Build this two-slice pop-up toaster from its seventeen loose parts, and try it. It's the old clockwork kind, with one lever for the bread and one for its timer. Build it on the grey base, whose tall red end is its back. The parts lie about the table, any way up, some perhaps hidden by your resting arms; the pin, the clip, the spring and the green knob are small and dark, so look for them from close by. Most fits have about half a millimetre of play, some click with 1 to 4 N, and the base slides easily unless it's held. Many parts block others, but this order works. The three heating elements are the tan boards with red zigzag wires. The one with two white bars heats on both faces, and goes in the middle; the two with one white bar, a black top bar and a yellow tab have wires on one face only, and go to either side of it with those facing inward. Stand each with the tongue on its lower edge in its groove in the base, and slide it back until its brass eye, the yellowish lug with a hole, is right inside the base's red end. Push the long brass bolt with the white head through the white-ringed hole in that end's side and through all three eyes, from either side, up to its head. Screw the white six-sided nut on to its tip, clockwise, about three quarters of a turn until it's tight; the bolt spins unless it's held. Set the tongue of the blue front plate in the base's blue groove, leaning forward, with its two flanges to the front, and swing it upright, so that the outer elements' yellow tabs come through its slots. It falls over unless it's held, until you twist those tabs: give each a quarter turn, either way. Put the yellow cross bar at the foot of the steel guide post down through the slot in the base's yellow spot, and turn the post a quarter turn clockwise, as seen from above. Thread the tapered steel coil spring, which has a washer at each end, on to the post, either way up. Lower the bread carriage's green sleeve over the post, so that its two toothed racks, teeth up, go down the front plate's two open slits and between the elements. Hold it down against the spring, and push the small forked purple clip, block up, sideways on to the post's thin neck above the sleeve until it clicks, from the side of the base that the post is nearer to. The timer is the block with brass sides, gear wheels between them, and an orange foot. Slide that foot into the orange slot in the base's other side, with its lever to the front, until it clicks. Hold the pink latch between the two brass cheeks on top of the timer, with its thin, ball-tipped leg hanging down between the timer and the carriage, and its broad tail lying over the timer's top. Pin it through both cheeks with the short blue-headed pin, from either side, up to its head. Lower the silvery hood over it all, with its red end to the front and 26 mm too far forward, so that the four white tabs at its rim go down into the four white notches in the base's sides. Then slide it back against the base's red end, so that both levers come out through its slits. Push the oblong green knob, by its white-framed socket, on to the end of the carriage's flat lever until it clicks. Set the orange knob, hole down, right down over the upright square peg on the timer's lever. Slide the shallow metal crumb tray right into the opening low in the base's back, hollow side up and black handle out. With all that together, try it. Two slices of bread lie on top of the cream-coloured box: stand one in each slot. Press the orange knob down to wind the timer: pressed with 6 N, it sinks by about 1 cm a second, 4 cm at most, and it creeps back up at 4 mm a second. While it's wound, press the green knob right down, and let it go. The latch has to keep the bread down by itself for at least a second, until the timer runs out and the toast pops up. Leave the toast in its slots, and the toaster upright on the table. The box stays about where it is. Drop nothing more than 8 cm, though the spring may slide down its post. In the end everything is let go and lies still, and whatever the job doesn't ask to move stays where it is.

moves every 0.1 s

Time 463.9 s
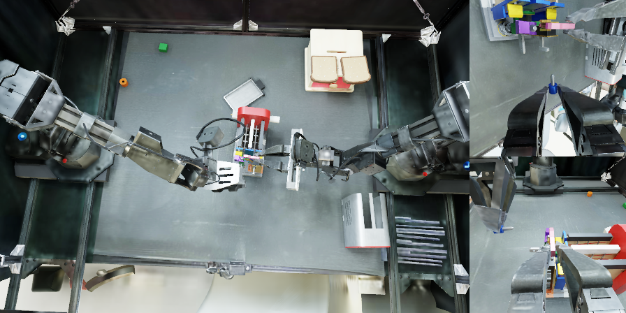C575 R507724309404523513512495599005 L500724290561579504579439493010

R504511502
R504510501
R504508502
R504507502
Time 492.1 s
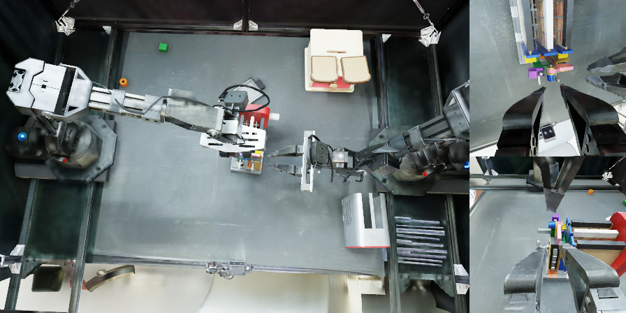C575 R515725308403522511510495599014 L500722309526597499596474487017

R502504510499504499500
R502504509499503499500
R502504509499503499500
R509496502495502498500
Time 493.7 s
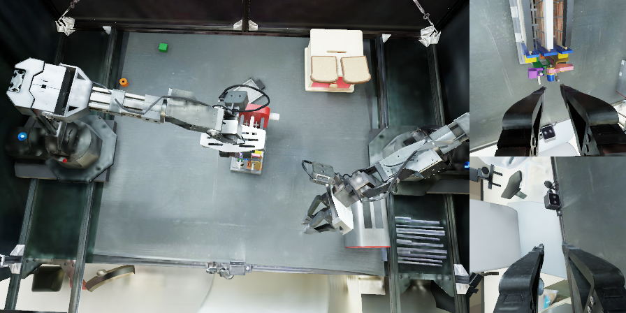C575 R534716263430555455511570570021 L500722309526597499596474487017

R525497477491501477500
R534499481493504471500
R541498482493508465500
R546499489497514462500
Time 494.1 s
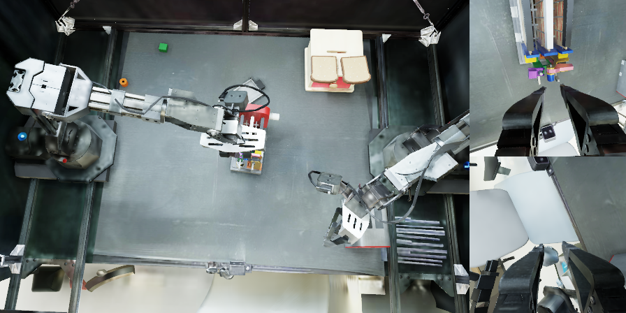C575 R547716255450571451540569559021 L500722309526597499596474487017

R548501496501517462500
R547501506506521464500
R546502512509525466500
R543502518513528470500
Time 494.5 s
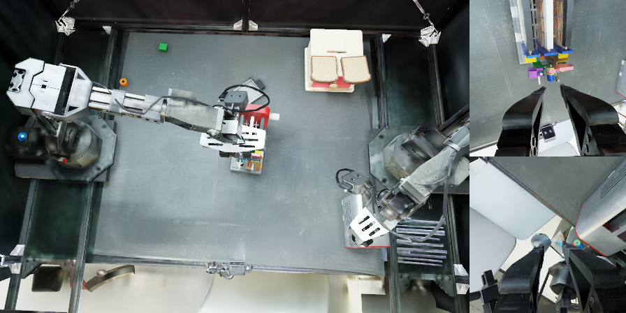C575 R566717257478592467584535541021 L500722309526597499596474487017

R541502522515529473500
R534505524516528479500
R529507524517527483500
R522512521515522488500
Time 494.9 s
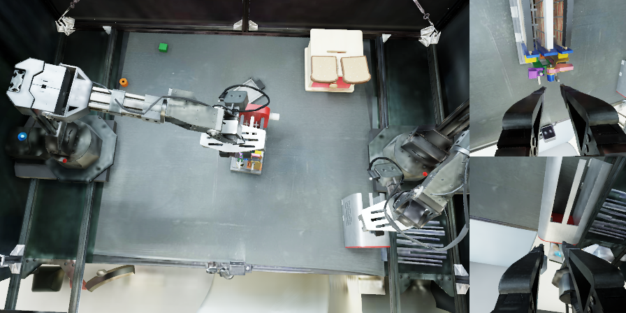C575 R579719264493599489599508513021 L500722309526597499596474487017

R517518518513519491500
R510521512509512494500
R507523509506507495500
R504516506504504496500
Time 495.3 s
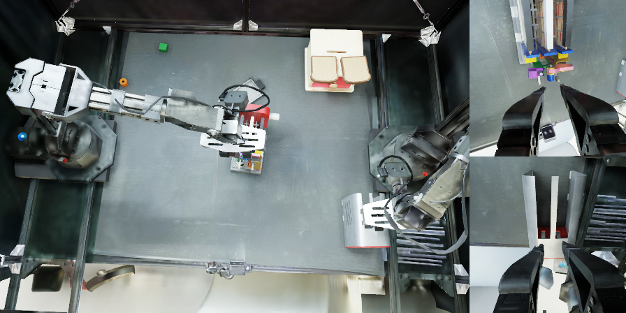C575 R582724268497600498600503502021 L500722309526597499596474487017

R503510504503503497500
R503506503502503497500
R503506502502502497500
R503506503502502497500
R503505502502502498500
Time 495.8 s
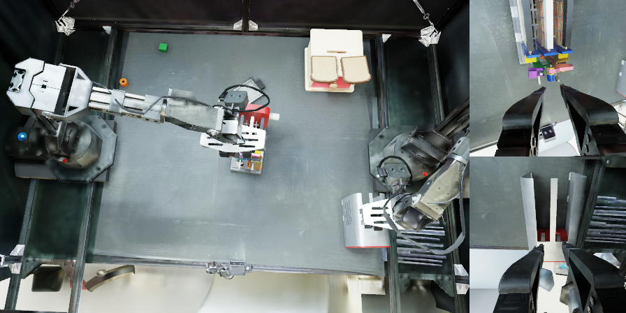C575 R582725268497600498600503501021 L500722309526597499596474487017

R502505503502502497500
R502504502501502497500
R502504503502502497500
R503505503502502497500
R502504502502502497500
R502505503502502497500
R502504503502502497500
R502504503501502498500
R502504503501502497500
R501506504502502497500
R500508504502502497500
R501511504502502497500
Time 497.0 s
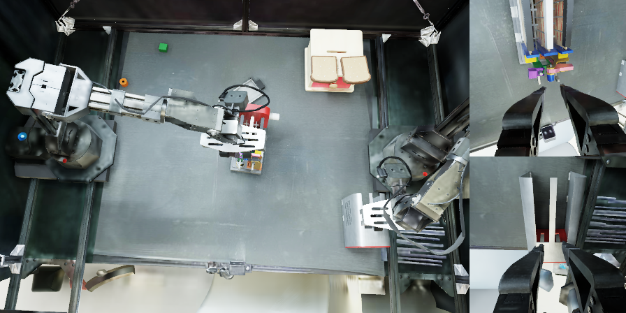C575 R582725268497600498600503502021 L500722309526597499596474487017

R501512504502502497500
R501510504502502497500
R501511504502502497500
R501512504502503497500
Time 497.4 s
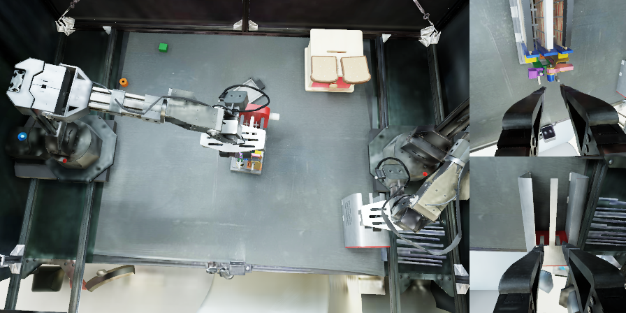C575 R582728268498600498600502502021 L500722309526597499596474487017

R500510504502503497500
R500507504502503497500
R501505504502503498500
R501505504502503498500
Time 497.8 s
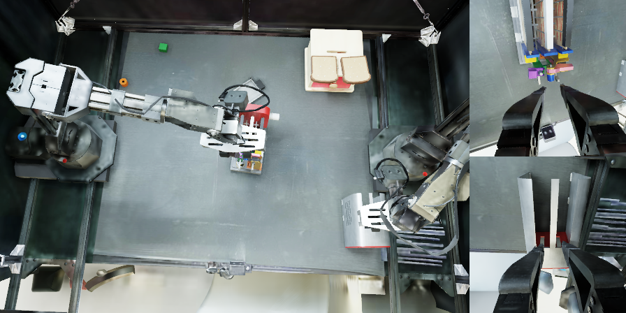C575 R582728268497600499600503502021 L500722309526597499596474487017

R501505504502502497500
R501505504501503497500
R501505504501503497500
R501505504502502497500
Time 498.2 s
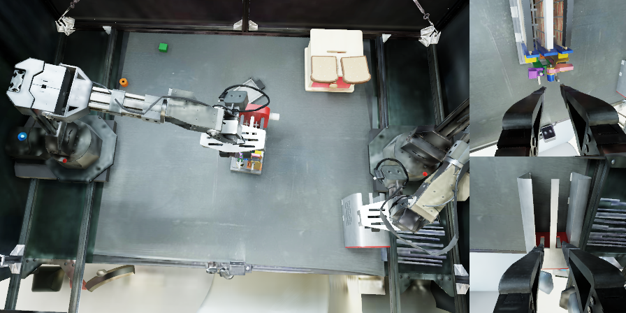C575 R582729268497600499600503502021 L500722309526597499596474487017

R501504504502502497500
R501504504502503497500
R501504504501503497500
R501504504501503497500
R501503504502503498500
R501503504502503498500
R501504504502502498500
R501504504501502497500
R502504504501502497500
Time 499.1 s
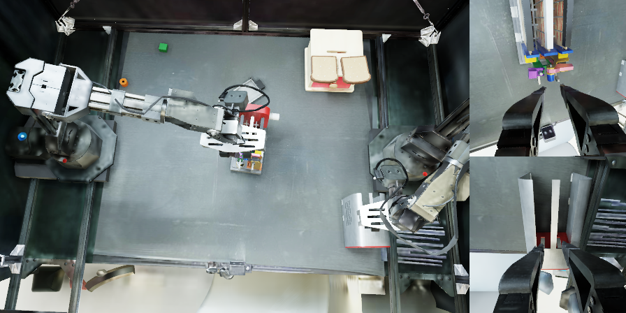C575 R582729268497600499600503502021 L500722309526597499596474487017

R502504504502503497500
R501503504502503498500
R501504504502503498500
R502504503502503497500
R501503503501503497500
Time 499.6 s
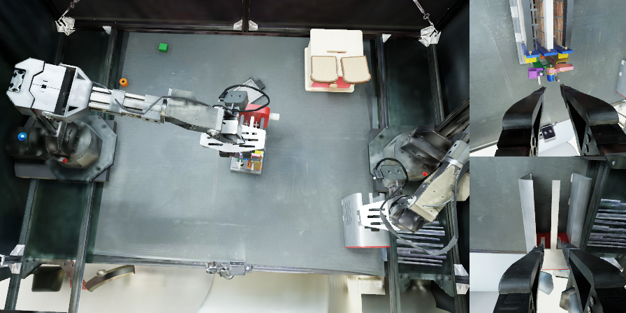C575 R582729268497600499600503502021 L500722309526597499596474487017

R502504503501503497500
R502503503501502497500
R501503503501503497500
R501503504502503498500
R501504504502502498500
R501503503501502498500
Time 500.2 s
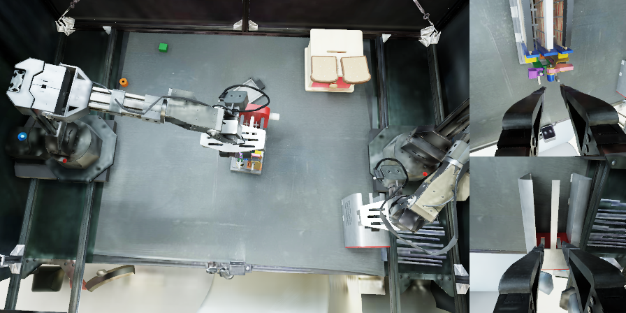C575 R582729268497600499600503502021 L500722309526597499596474487017

R501503503501503497500
R502503503501503497500
R502503503501503497500
R501504504502502498500
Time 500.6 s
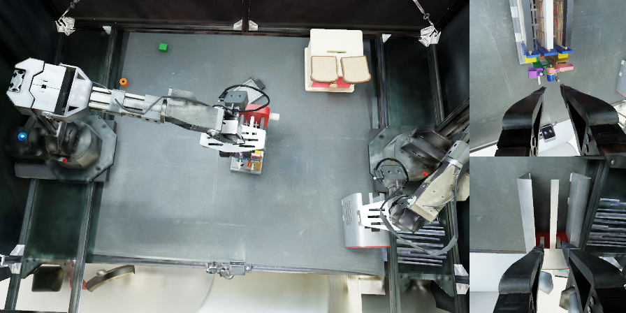C575 R582729268498600499600502502021 L500722309526597499596474487017

R501503504502502498500
R501504503502502498500
R501503503501503497500
R501503503501503497500
R501503503501503497500
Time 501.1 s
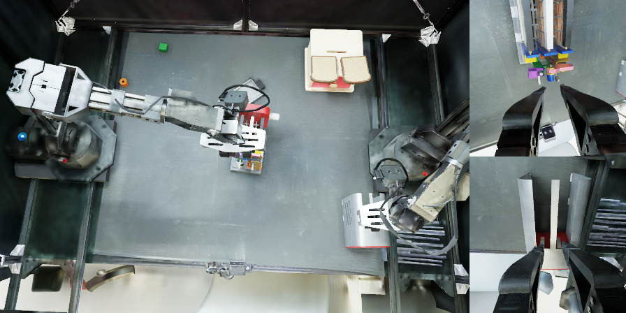C575 R582729268498600499600502502021 L500722309526597499596474487017

R501503503501503498500
R501503503501503498500
R501504504502502498500
R501504503502502497500
R501503503501503497500
R501503503501503497500
R501504504501503497500
R501503503501503498500
R501503504502503498500
R501503504502502498500
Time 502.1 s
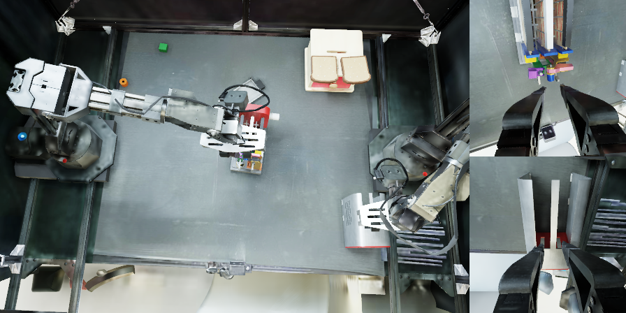C575 R582729268497600499600503502021 L500722309526597499596474487017

R501504504501502497500
R501503503501503497500
R501503503501503498500
R501503504502503498500
R501503503502502498500
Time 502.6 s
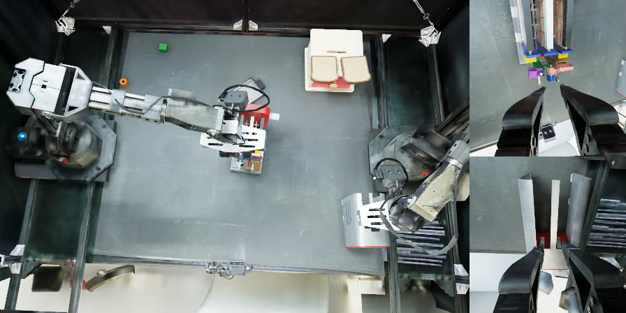C575 R582729268497600499600503502021 L500722309526597499596474487017

R502503503501503497500
R501503503501503497500
R501503503501503497500
R501503503501503498500
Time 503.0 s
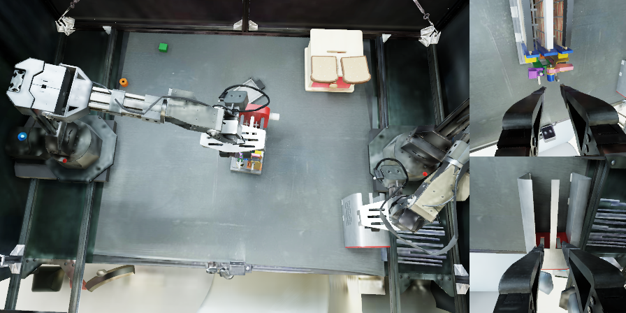C575 R582729268498600499600502502021 L500722309526597499596474487017

R501503503501503498500
R501504504502502498500
R502504503502502497500
R502504503502503497500
R501503503501503497500
R501503503501503497500
R501503503501503498500
R501503503501503498500
R501503503502502498500
R502504503502502497500
R502504503502503497500
R501503503501503497500
R501503503501503497500
R501503503501503498500
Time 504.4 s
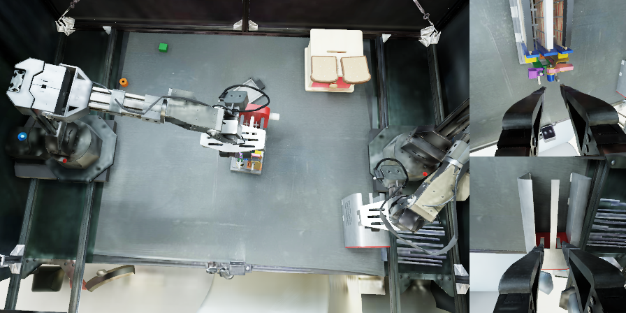C575 R582729268498600499600502502021 L500722309526597499596474487017

R501503503501503498500
R501503504502502498500
R502504503502502497500
R502504503502503497500
R501503503501503497500
R501503503501503497500
R501503503501503498500
R501503503501503498500
R501503503502502498500
R502504504502502497500
R502503503501503497500
R501503503501503497500
R501503503501503498500
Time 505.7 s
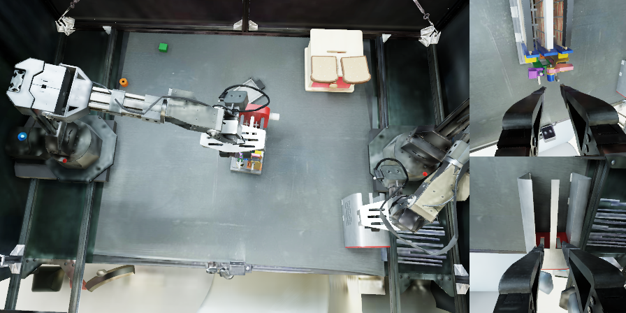C575 R582729268498600499600502502021 L500722309526597499596474487017

R501504503502503498500
R501504504502502498500
R502504503502502497500
R502504503501503497500
R502503503501503497500
